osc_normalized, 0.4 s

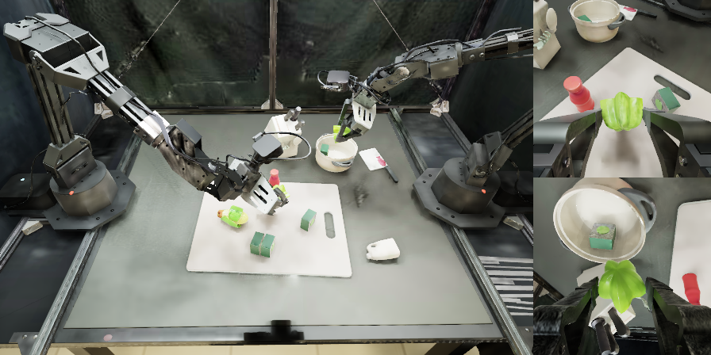R 127 -169 131, 21 43 -88, -96 24 -11, 45. L -41 -2 77, 42 -62 -66, -81 -59 4, 43. Camera -546 27 626, 72 -1 -70, -1 -100 0

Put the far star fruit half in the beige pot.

[0.134, -0.049, -0.110, -0.076, 0.127, -0.010, 1.00, -0.001, 0.001, -0.018, -0.002, -0.006, 0.014, 1.00]
